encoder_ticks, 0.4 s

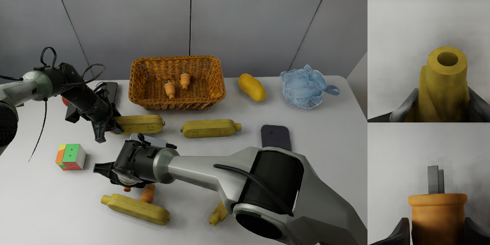R joints 62 138 -99 -12 38 76, 263 147 43, 22 23 -95, -7 -96 -25, 32. L joints -7 125 -83 -28 52 -82, 416 195 54, 3 -37 -93, 100 9 0, 30. Camera 9 3 687, 55 0 -83, 0 -100 0
2749,3615,927,1909,2485,2914,32,1973,3465,1105,1725,2634,1111,30

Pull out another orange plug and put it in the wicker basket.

2758,3615,933,1917,2494,2912,0,1971,3462,1096,1719,2628,1110,0
